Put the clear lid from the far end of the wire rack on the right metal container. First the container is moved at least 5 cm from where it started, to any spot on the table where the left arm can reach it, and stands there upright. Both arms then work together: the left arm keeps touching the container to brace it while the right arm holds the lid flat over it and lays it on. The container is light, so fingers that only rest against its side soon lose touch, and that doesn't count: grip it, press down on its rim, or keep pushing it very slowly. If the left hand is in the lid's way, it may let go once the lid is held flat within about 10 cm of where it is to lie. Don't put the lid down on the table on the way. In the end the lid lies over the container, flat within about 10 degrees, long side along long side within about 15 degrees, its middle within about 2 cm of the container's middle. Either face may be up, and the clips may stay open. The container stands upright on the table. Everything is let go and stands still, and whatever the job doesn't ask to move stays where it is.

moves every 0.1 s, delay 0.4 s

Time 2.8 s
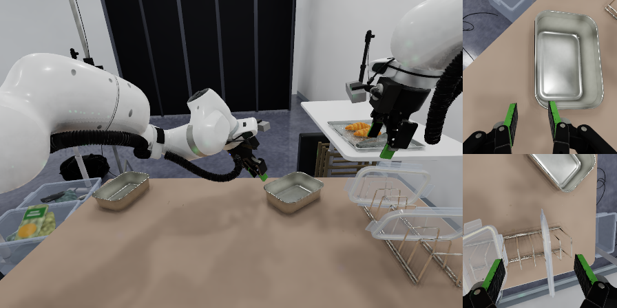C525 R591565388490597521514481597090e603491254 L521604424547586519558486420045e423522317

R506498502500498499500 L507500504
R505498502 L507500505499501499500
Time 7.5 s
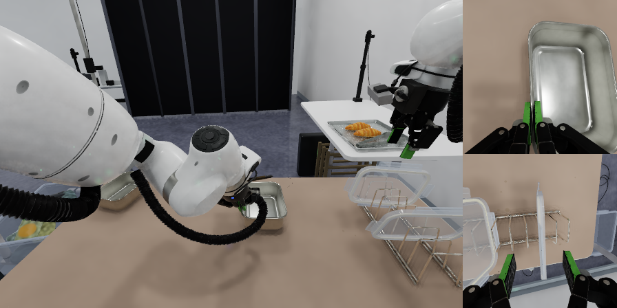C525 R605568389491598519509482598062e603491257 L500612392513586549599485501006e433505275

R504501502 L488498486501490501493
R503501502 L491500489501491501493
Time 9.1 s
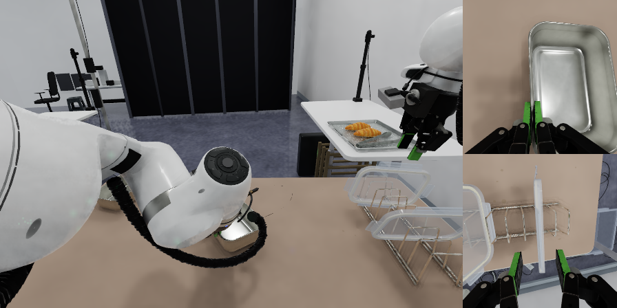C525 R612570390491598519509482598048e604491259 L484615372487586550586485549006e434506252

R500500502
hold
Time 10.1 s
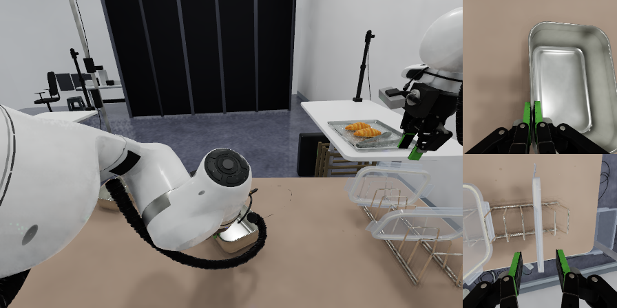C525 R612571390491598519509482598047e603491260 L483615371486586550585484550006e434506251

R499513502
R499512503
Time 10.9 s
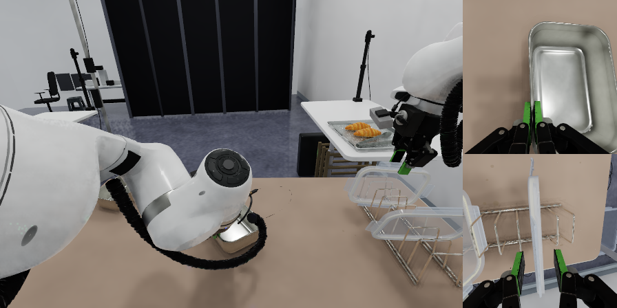C525 R611583393492598519510482598043e601491265 L483615371486586550585485550006e434506251

R500502501500500500466
R500499500501500500466
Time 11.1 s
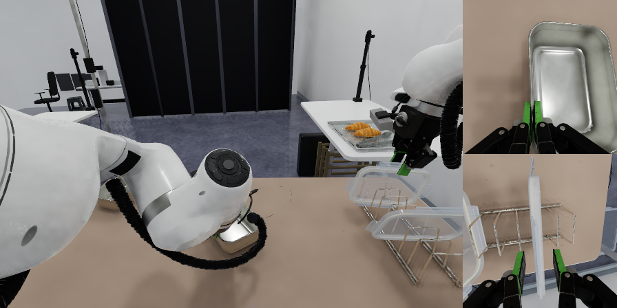C525 R612584393492598520510481598037e601491265 L483615371486586550585485550006e434506251

R500499500500500500469
R500500499500500500480
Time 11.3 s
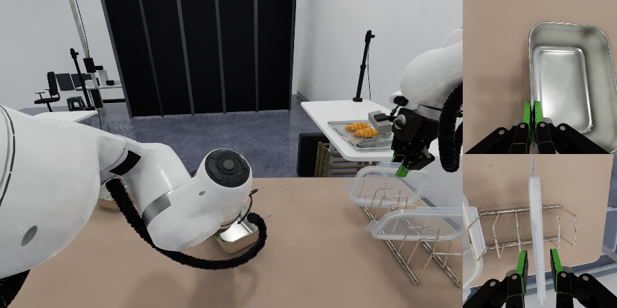C525 R611586394492598519510482598033e601491266 L483615371486586550585485550006e434506251

R499500499500500500486
R500500499500500500486
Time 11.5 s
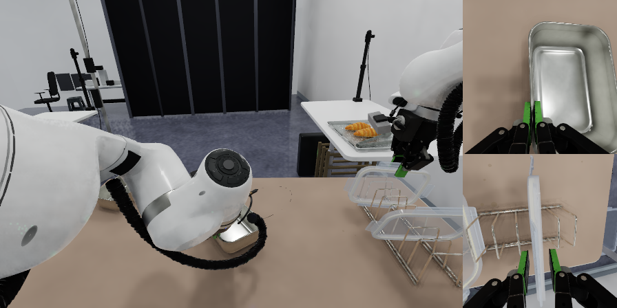C525 R611586394492598520510481598025e601491266 L483615371486586550585485550006e434506251

R500500499500500500486
hold
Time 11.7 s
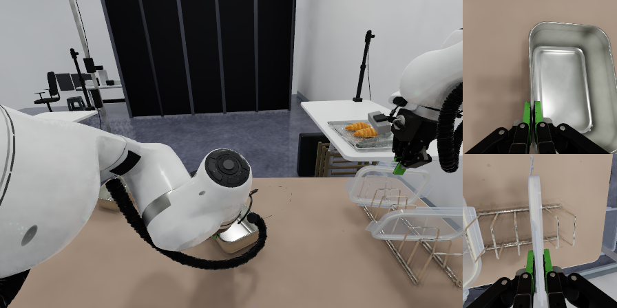C525 R611586394492598520510481598013e601491266 L483615371486586549585485550006e434506251

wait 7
R500486500
R500472500
R500452500
R500445500
R496444501497501501490
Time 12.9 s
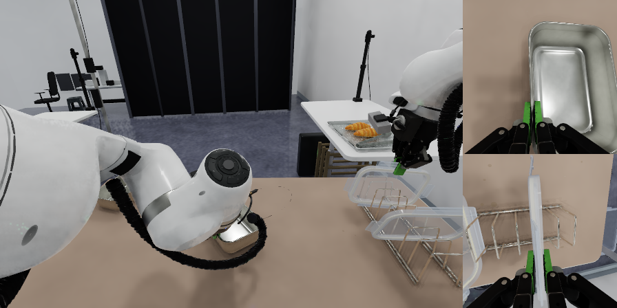C525 R611585394492598520510481598013e601491265 L483615371486586549585485550006e434506251

R491445501495502503490
R480464505489504506490
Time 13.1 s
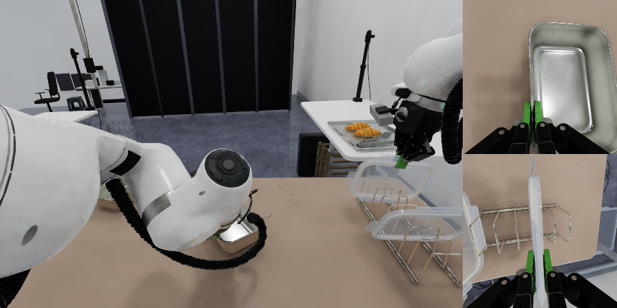C525 R611575394492598520510480598013e602491263 L483615371486586549585485550006e434506251

R472481508485505508490
R468499511483505509490
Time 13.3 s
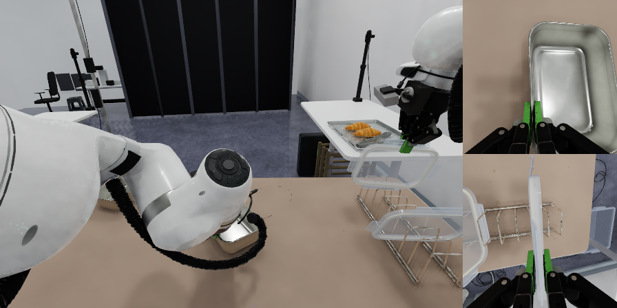C525 R611563393492598519511482598013e602491262 L483615371486586549585485550007e434506251

R469500510484506509490
R470500506485506510490
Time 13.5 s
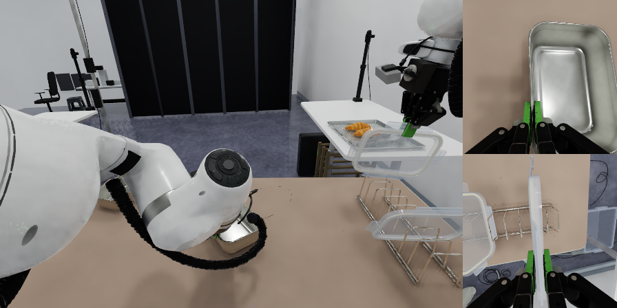C525 R609555393489598515513486598013e601491264 L483615371486586549585485550007e434506251

R470501507485506509490
R469505508484506509490
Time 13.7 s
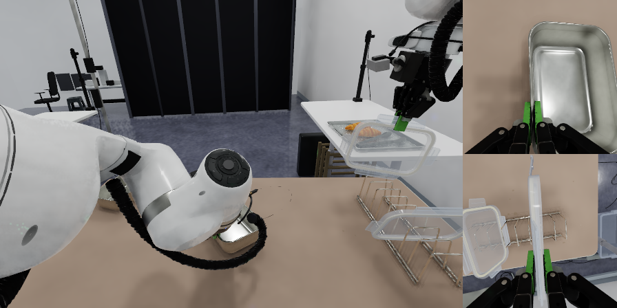C525 R602554394484599504518499598013e598492272 L483615371486586549585485550007e434506251

R469506508484506509490
R469506509485506510490
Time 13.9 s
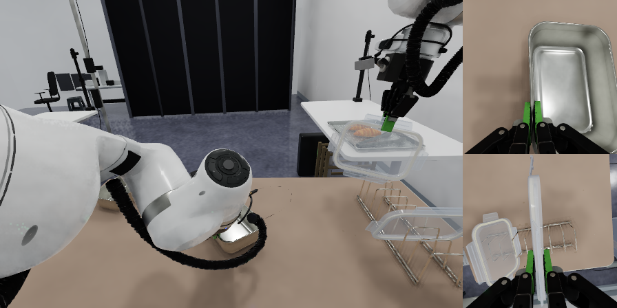C525 R594554395476597491523515596013e594494284 L483615371486586549585485550007e434506251

R469507508485506510490
R469509508484506510490
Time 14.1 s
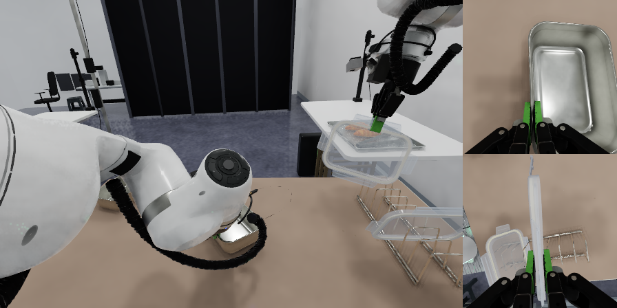C525 R589555396471594483526525593013e592497290 L483615371486586549585485550007e434506251

R468511508484506510490
R468512508485506510490
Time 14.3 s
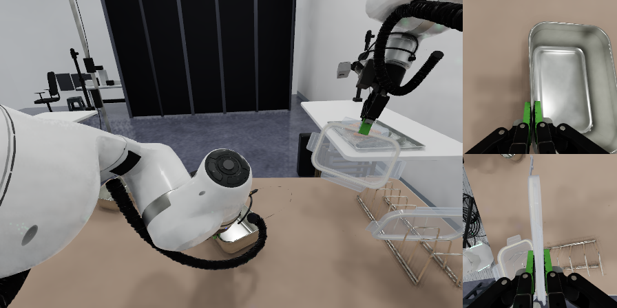C525 R583557397464590474528537588013e591501299 L483615371486586549585485550007e434506251

R469513508485506509490
R470515507485506509490
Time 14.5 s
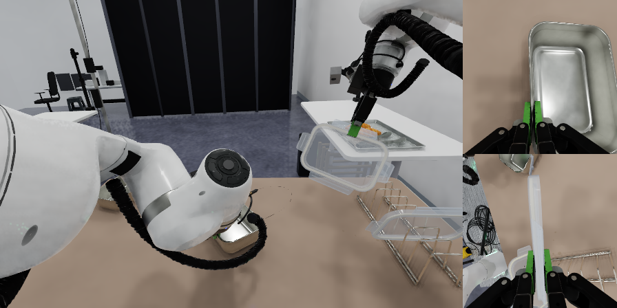C525 R576559398457583466530549582013e590506306 L483615371486586549585485550007e434506251

R470517508485506510490
R482509506491504507490
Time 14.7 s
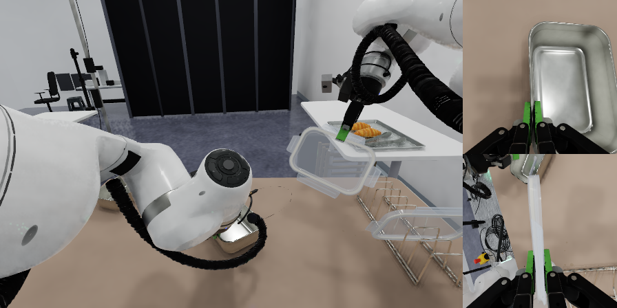C525 R568563400448573457530563571013e591513314 L483615371486586549585485550007e434506251

R483509505492503506490
R477511505489505507490
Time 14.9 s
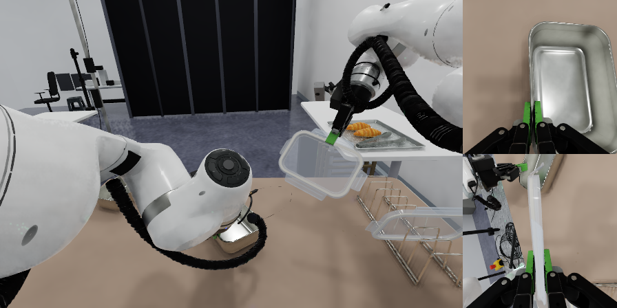C525 R563566400443567453529571564013e591517318 L483615371486586549585485550007e434506251

R479515505490504507490
R482520507491504507490
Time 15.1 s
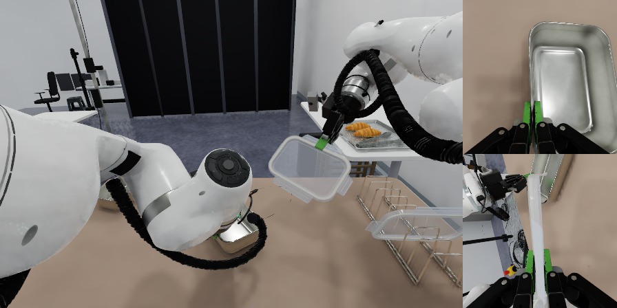C525 R558570402437559449528578556013e591522322 L483615371486586549585485550007e434506251

R479513506489505507490
R479512505490504507490
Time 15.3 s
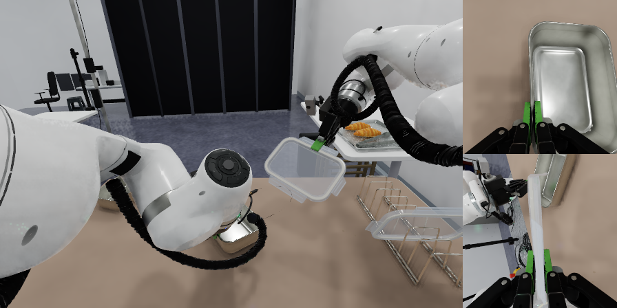C525 R554571402434553447527583550013e592525324 L483615371486586549585485550007e434506251

R480520505490504507490
R478517507489506508490
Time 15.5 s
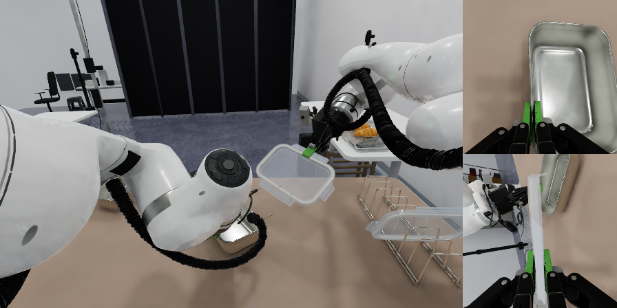C525 R549577403429545445524588541013e592529327 L483615371486586549585485550007e434506251

R481513506491505508490
R480518504491504507490
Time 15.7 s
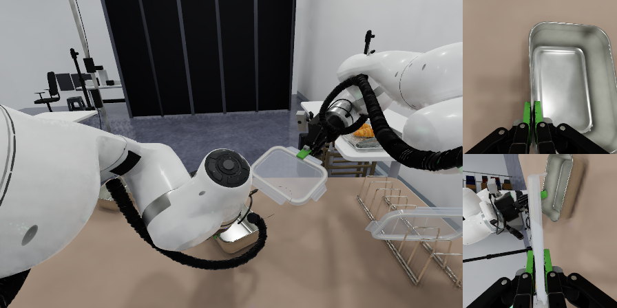C525 R545579404426538444522592534013e592532329 L483615371486586549585485550007e434506251

R477516504490504506490
R477517504491504507490
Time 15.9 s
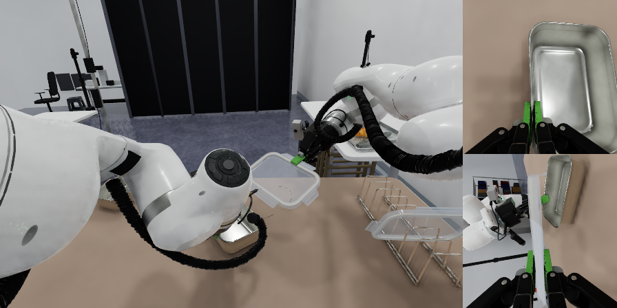C525 R541583405423531444519595526013e592535331 L483615371486586549585485550007e434506251

R479518500494503505490
R482512497497503503490
